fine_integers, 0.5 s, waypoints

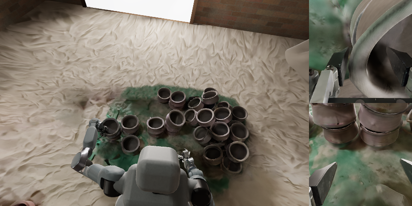R 352 -190 264, 78 30 -56, 35 -94 -1, 86. L 484 516 161, 14 -6 -99, 97 -20 15, 51. Camera -100 12 1626, 56 4 -83, 9 -100 1
35248,-18971,26355,-25804,-4623,-13759,8618,48374,51644,16147,23285,18965,1086,5134

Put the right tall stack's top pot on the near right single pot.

42210,-18425,28066,-24189,-7274,-13585,6580,46012,54966,23824,23231,18873,1185,5198
